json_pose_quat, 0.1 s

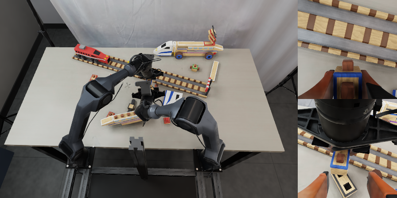R 337 -25 114, 89 -9 -45, -2 -99 17, 51. L 428 -21 81, 33 -12 -94, -12 -99 8, 31. Camera -192 -49 903, 50 3 -86, 3 -100 -2
{"right": {"position": [0.337, -0.025, 0.114], "rotation": [0.077, 0.852, 0.037, 0.517], "gripper": 0.051}, "left": {"position": [0.428, -0.021, 0.081], "rotation": [0.049, 0.983, -0.053, 0.170], "gripper": 0.031}}

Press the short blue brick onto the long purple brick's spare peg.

{"right": {"position": [0.319, -0.054, 0.122], "rotation": [0.102, 0.864, 0.103, 0.481]}, "left": {"position": [0.428, -0.022, 0.083], "rotation": [0.051, 0.982, -0.060, 0.173], "gripper": 0.018}}
